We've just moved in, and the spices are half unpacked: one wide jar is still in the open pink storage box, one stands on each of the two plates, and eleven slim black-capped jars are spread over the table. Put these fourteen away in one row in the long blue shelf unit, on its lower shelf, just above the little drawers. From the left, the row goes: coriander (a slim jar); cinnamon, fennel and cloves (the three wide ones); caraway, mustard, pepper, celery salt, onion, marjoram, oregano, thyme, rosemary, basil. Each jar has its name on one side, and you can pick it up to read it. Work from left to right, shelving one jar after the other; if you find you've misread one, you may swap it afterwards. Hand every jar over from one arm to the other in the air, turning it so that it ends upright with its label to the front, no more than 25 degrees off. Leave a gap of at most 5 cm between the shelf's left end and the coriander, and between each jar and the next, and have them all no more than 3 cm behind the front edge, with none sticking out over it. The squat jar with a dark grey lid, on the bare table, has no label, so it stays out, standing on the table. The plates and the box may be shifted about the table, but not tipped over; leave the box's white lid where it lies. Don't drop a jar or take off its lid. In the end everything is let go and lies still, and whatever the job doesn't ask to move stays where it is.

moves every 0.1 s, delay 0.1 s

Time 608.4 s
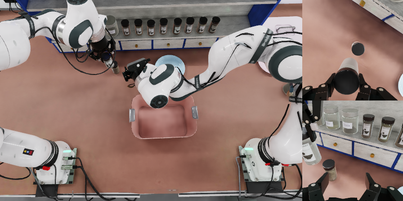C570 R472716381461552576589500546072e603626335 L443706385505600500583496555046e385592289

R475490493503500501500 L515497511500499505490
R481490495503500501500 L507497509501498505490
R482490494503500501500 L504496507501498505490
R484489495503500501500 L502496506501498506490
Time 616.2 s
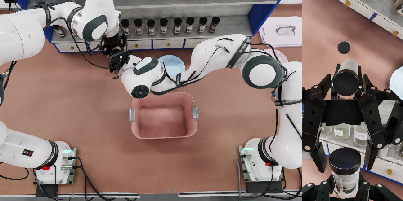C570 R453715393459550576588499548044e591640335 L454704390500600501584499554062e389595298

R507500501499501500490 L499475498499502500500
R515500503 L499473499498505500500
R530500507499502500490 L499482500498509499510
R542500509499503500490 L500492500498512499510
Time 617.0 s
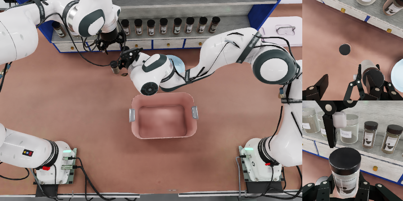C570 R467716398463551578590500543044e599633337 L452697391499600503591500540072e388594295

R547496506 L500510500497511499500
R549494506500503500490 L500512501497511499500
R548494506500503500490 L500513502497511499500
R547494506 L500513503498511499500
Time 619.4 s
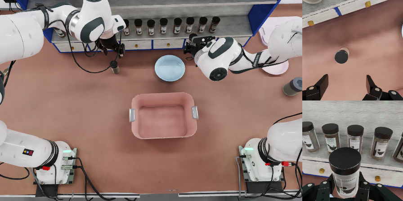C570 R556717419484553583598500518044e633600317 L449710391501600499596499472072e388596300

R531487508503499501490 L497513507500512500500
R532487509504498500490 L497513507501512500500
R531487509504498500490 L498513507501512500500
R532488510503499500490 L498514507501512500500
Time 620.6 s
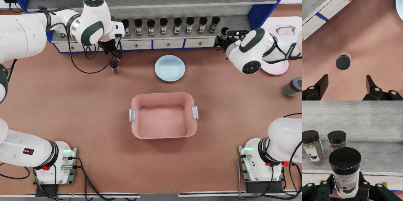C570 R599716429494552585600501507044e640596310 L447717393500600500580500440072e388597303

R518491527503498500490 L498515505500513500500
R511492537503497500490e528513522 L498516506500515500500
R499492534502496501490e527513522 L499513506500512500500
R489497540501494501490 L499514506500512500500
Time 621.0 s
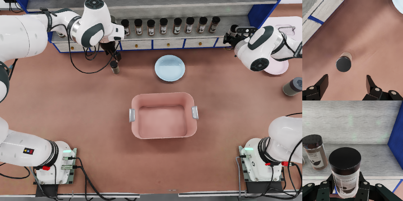C570 R610714433498551586600500502044e643597311 L446719393500600499571500430072e388598305

R482502546501493500490 L499515506500514500500
R477505551501493500490 L498517507500516499500
R477507553500493500490 L498518507500517499500
R478511546500494501490 L498520507500517499500
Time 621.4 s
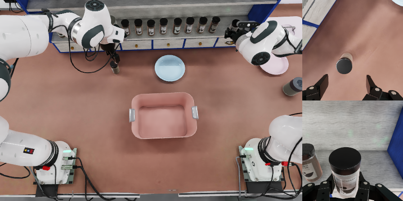C570 R610714441497550587600500504044e648600315 L445722394500600499562500422072e388599306

R478514537499495501490 L498520506500518500500
R478514527499495500490 L499520506500518500500
R479512521500495500490e517522525 L499520506500518499500
R480508518501496499490e515519520 L499521506500517499500
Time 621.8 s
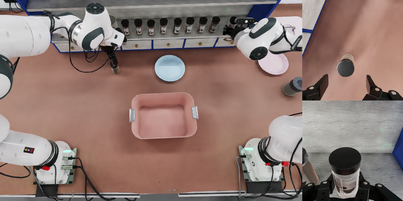C570 R609718447495551586600501505044e652605322 L444727395499600499545500411072e388600309

R481505517501496499490 L499521506500516499500
R483502516501496499490 L499519505500512499500
R485500516501497500490 L501517504500509499500
R486499516502497500490 L501515504500506499500
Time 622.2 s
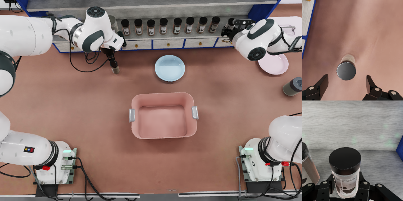C570 R608720447495552585600501506044e653606324 L443731395499600499533500406072e388601311

R485500516502497500490 L501515504500505499500
R485500516502497500490 L501514504500505499500
R485502516502497500490 L501512504500503499500
R485503516502496499490 L501509503
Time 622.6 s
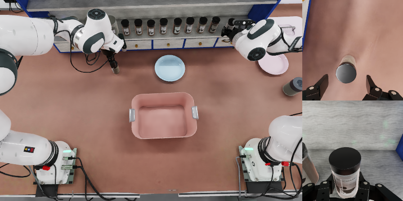C570 R609721447495552586600501505044e653606324 L443734396499600499529499404072e388602313

R485502515502496499490 L501507503
R485502515501496499490e516516514 L501505503
R485502515501496500490e516516514 L501505503
R485502515501496500490 L501505503
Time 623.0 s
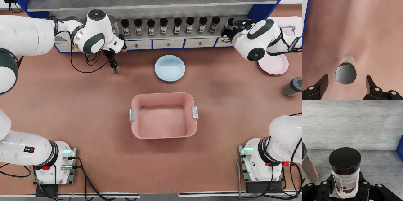C570 R609721448495551586600500505044e654607325 L443734396499600499529500404072e387603314

R485502515501497500490 L501505503
R486503513501497500490 L501504502
R489504509 L501502502
R494505504 L502500501
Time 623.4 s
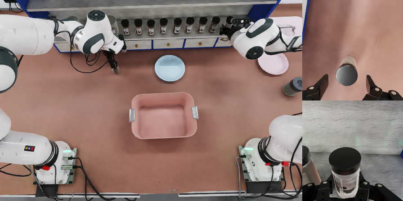C570 R605720451493550586600500508044e656609327 L443736396500600499528499404072e387603315

R498504501 L502499501
R500502498 L501498501
R500502496 L501498502
R500502496 L500498502
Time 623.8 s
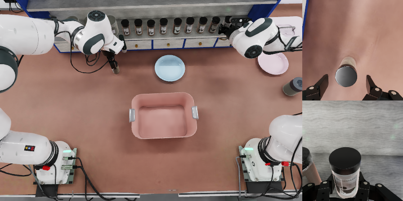C570 R605721452493550586600500508044e658611329 L443736396500600499528499404072e387603315

R500502496 L500498502
R500502496
R500502496
R500502496
R500502496
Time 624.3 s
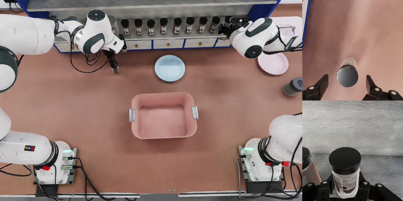C570 R605721452493550586600500508044e658611329 L443735397501600500528500404072e387603315

R500502496
R500502496
R500502496
R500502496500500500519 L499507499
R500502496500500500519 L498513499
R501501496500500500519 L498517500
R501499497500500500515 L499519500
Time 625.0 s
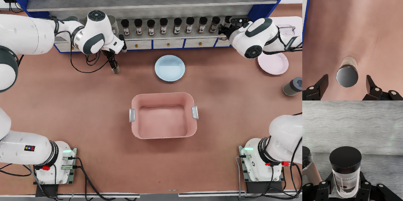C570 R604722451492551586600500509061e658611329 L443737396500600499528499404072e387604316

R502492500 L501517501
R503486501 L502514502
R504483498 L503509502
R504480494 L503506503
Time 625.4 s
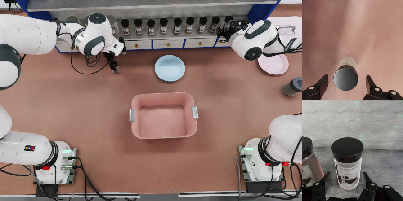C570 R604724449492552585600500509063e658611328 L442741396500600498527498404072e387605318

R505477491e499485482 L503503503
R505476489e498483479 L503502503
R505476487503501500500 L503502503
R506478486503502500500 L503502503
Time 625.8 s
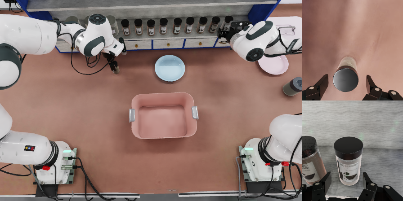C570 R604722446492553585600500510063e658609326 L442741396500600498528498404072e387606318

R505478485503502500500 L503502502
R504478484503502500500 L502502500
R504477483503502501500 L502502499501500500460
R504476482504502501500e487479473 L501501499501500500460
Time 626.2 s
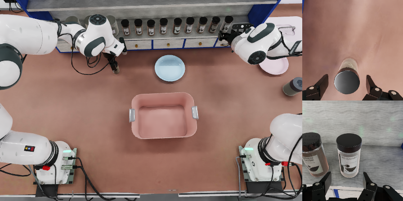C570 R605721440492553584600500510063e658605321 L443742397500600499528499404071e387606318

R500475477504501501500e483477469 L500500499500500500460
R496475473504501500500 L498500499500500500460
R485478472504500500509 L498493499500498501460
R475479472504499499509 L498487499500496501460
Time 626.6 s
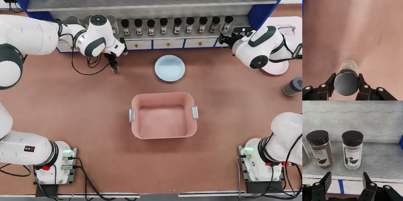C570 R603719432490554584599501511063e655601316 L443742397500600500529500404045e387606318

R477479480504500499509 L498485499500495501460
R473480483505500500500 L499473499500492501490
R471481485505501500500e475488481 L499461498500489501490
R472482489504502500500e479490485 L499458496499488501490
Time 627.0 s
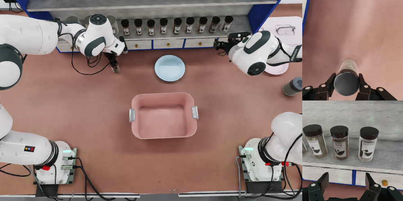C570 R595718424487553584599500515072e650598312 L443740398500600501534501406045e387605317

R468484488504502500500 L503453493499485500490
R468485488504501500500 L508451491498482499490
R473485491504501499500 L509456490498483499490
R469485490504501498500 L513459489497482499490
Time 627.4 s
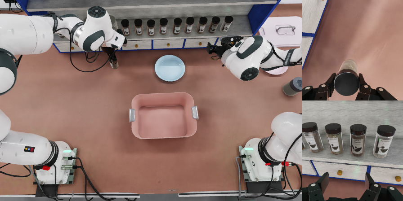C570 R583717417484553583598503517072e647597310 L444728399499600502549503413045e388602312

R465484489504501498500 L516461489497481498490
R467484491504500498500 L516467489497483498490
R464483489505500498500 L520469490497483498490
R463484489505500498500 L522471489497481498490
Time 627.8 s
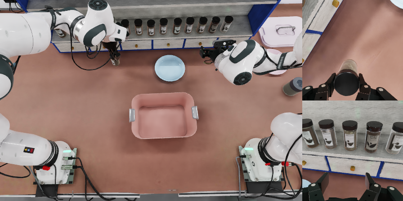C570 R574717412482554583598503519072e644596310 L447720398498600503562503422045e388600308

R467484491505500498500 L521474490497483498490
R464484490505500498500 L524476489496482498490
R463485489504500498500 L526477489496481498490
R466485491504500498500 L524480490496483498490
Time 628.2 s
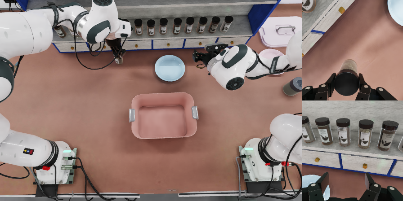C570 R563717406481553582598502522072e640596309 L454714397498600503577503436045e390600307

R463485489504500499500 L528482490496483498490
R460486488504500499500 L531485491496481498490
R464487490503500500500 L530488492496483498490
R460488488503499500500 L533491493496483498490
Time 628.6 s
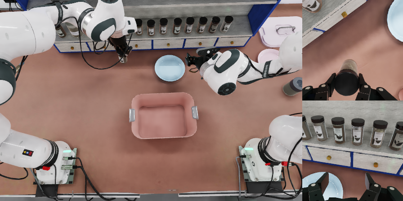C570 R553716400479552583597500524072e637596309 L461710396498600503587503451045e392600307

R458489488 L536493493496482498490
R461490491502500501500 L532495494496483498490
R457491489501499501500 L534495495496483498490
R454491489 L535494495496482498490
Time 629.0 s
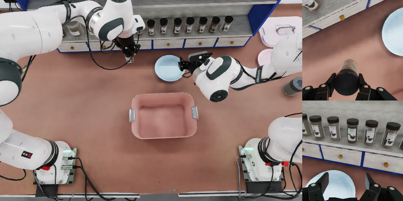C570 R543715393477550583596499527072e633597310 L471709395499600503595502468045e395602309

R458492493499500501500 L531494496496484499490
R455492493499499502500 L533494495496483499490
R453493492 L534493495496482499490
R458494494499500502500 L531494496497484499490
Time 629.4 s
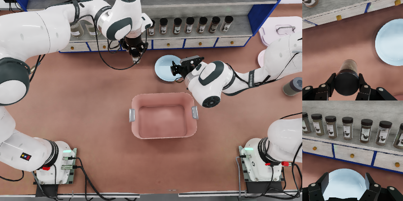C570 R532714387474550583595499530072e631598314 L480708394500600502599501486045e399604311

R455494491499500501500 L534493496497482499490
R455495491498500501500 L535493496497481500490
R461495494 L530494497497484500490
R464495496498501501500 L529494497497485500490
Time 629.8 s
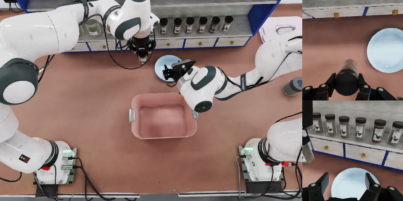C570 R522714382472550582594499533072e628601318 L489707393500600502600500505045e403607313

R468495498 L527494498497486500490
R471495500499501501500 L524494499497487500490
R475495501 L521494499497489500490
R478495502 L518495499497491500490
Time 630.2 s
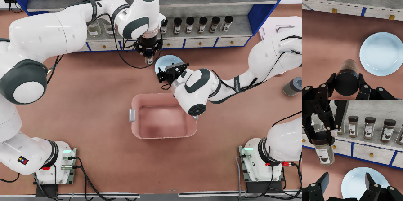C570 R516714378470550582594499535072e626603321 L496707392500600502598499519045e407610315

R480494504 L515495499497492500490
R482494504 L514495498497493500490
R482494504 L513495498498494500490
R483494504499502500500 L512495497498494500490
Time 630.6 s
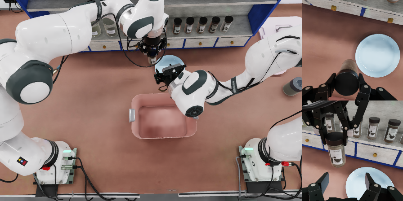C570 R513714377470549581594500535072e624605322 L500707392500600502596499526045e410612316

R483494504 L512495497498495500490
R485494505 L509495497497496501490
R488494506498503500500 L506495498497498501490
R489495507498503501500 L503495499
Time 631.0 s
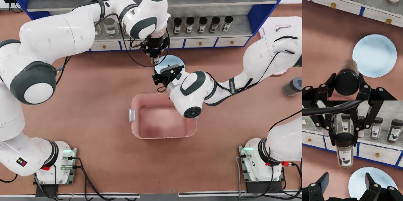C570 R511714376469550581593499536072e623605323 L503706392500600502595499531045e412614316

R490494508499503501500 L502496499
R490494508499503501500 L501496499
R490494508499503501500 L501496498
R491495506 L502496498
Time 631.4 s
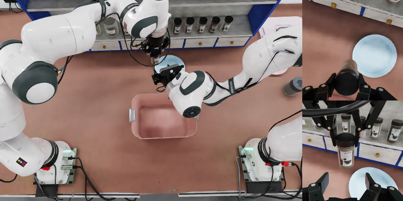C570 R510713377470550581594500535072e623606323 L503706392499600501595500531045e412614316

R494498504 L502497498
R497500502 L502499498
L502500498
L501500498
